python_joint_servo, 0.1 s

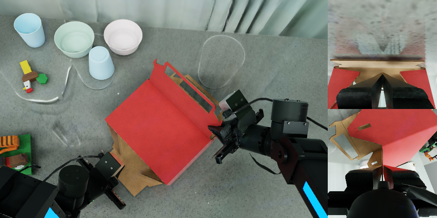R joints -4 98 63 -21 -39 -30, 409 -170 197, 45 60 -67, -67 72 19, 3. L joints -21 128 33 60 22 15, 352 48 29, 55 -62 -56, 74 68 -2, 0. Camera 168 6 853, 40 -9 -91, -2 -100 8
right.servo_j([-0.061, 1.704, 1.098, -0.371, -0.677, -0.519])
right.gripper.move(0.003)
left.servo_j([-0.367, 2.233, 0.578, 1.042, 0.384, 0.262])
left.gripper.move(0.000)

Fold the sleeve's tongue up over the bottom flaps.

right.servo_j([-0.084, 1.746, 1.118, -0.343, -0.681, -0.543])
right.gripper.move(0.000)
left.servo_j([-0.284, 2.232, 0.632, 1.044, 0.473, 0.297])
